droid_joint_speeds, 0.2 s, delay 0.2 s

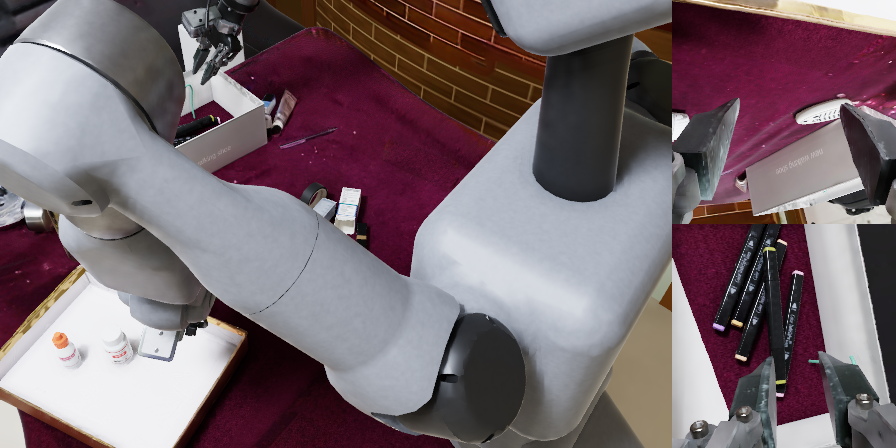R joints -127 -64 67 56 69 -10 -44, 743 -188 153, 39 29 -87, 92 -21 34, 27. L joints 99 69 -33 -127 80 14 8, 454 137 94, 50 -40 -77, 81 53 26, 56. Camera -109 495 899, 41 -53 -74, -79 -61 0

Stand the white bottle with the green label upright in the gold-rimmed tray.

[0.00, 0.00, 0.00, 0.00, 0.00, 0.00, 0.00, 0.69, 0.13, 0.05, -0.29, 0.49, 0.84, -0.03, -0.67, 0.37]
